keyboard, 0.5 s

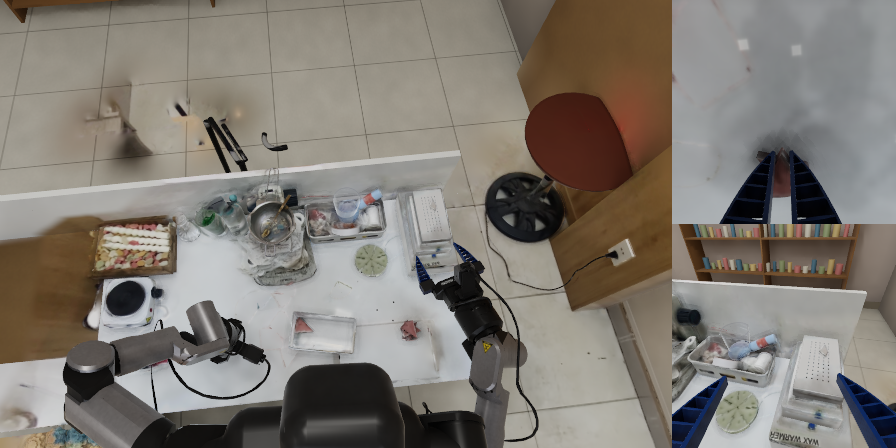R 265 1089 376, -34 26 90, 94 0 35, 102. L -294 1322 180, 0 100 0, -36 0 -93, 13. Camera 1347, 0 92 39, 100 0 0

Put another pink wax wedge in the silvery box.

L> d78 r66 w9 q17 x7
